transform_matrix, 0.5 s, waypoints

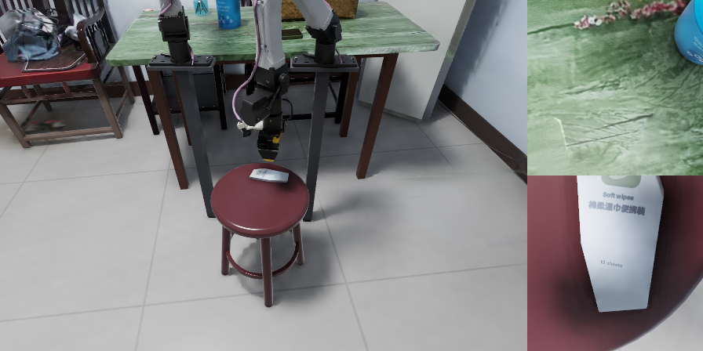R -200 -77 -177, 0 -1 -100, 99 -14 1, 93. L 280 268 314, 47 -2 -88, -2 -100 1, 94. Camera -982 -116 427, 73 7 -68, 7 -100 -2
right matrix: 0.137 0.991 0.005 -0.200 0.991 -0.137 -0.008 -0.077 -0.007 0.006 -1.000 -0.177; gripper: 0.093
left matrix: 0.883 -0.020 0.469 0.280 -0.012 -1.000 -0.020 0.268 0.470 0.012 -0.883 0.314; gripper: 0.094

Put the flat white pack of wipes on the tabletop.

right matrix: 0.149 0.989 0.003 -0.199 0.989 -0.149 -0.009 -0.067 -0.008 0.004 -1.000 -0.287; gripper: 0.094
